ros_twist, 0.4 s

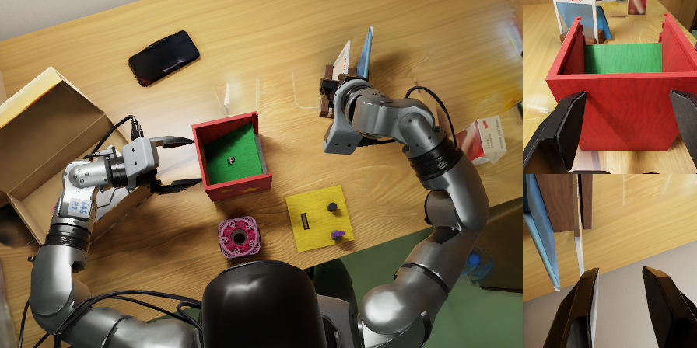R 373 -151 160, 55 11 -83, 17 96 24, 28. L 294 97 119, 7 -96 -28, -100 -7 0, 59. Camera 97 10 942, 19 -3 -98, -15 -99 0

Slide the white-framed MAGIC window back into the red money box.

right_twist: {linear: {x: 0.014, y: -0.023, z: -0.002}, angular: {x: -0.11, y: -0.03, z: -0.07}}
right_gripper: {position: 0.029}
left_twist: {linear: {x: 0.000, y: 0.000, z: 0.000}, angular: {x: 0.00, y: 0.00, z: 0.00}}
left_gripper: {position: 0.060}
